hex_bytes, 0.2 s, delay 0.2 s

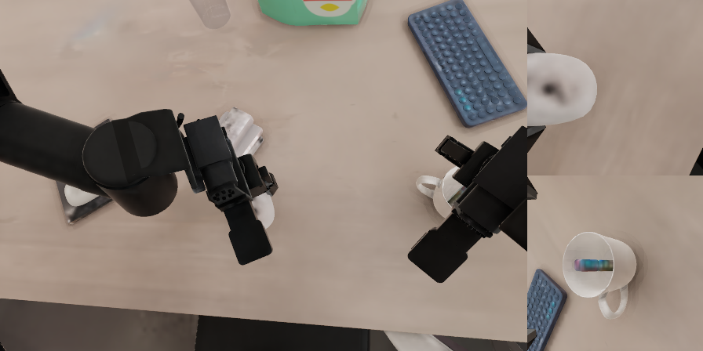R 209 547 143, 27 92 29, -73 0 68, 107. L -151 614 145, -1 100 1, -93 -1 -36, 60. Camera 717, -20 94 28, 98 20 0

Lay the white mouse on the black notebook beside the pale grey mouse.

8008008008008008000007338077EB85A876689D22
